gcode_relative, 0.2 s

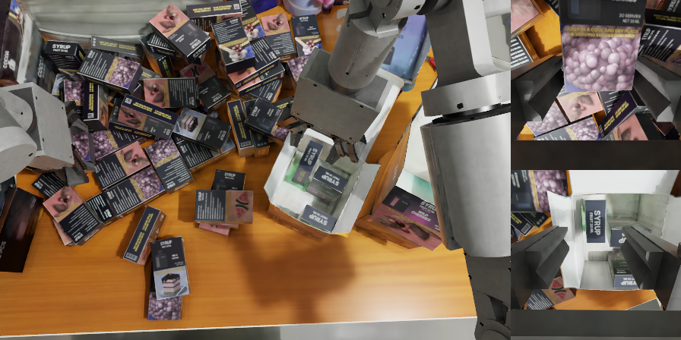R 554 -190 155, -1 0 -100, -47 -88 1, 47. L 580 185 82, 17 3 -98, 97 19 17, 55. Camera 353 -82 728, 28 -3 -96, -2 -100 2

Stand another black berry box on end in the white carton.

T1 G91 G1 X0.3 Y1.0 Z8.9 A0.0 B0.0 C0.0 S49.4
T2 G91 G1 X-3.7 Y-4.7 Z6.5 A0.0 B0.0 C0.0 S48.0
